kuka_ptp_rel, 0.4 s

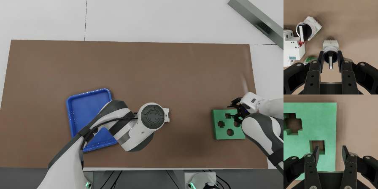R joints 22 0 -37 -137 -1 136 -105, 475 -528 46, -1 0 -100, 100 3 -1, 47. L joints -35 19 -14 -106 6 125 130, 453 -33 64, 0 0 -100, -1 100 0, 29. Camera 461 8 751, 15 -2 -99, 0 -100 2

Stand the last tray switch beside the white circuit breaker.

R: PTP_REL {A1 -0.60, A2 0.02, A3 0.61, A4 -0.07, A5 0.02, A6 0.06, A7 -0.04}
R: GRIP(47.1)
L: PTP_REL {A1 0.75, A2 0.06, A3 -0.77, A4 0.01, A5 0.30, A6 -0.03, A7 -0.17}
L: GRIP(0.3)
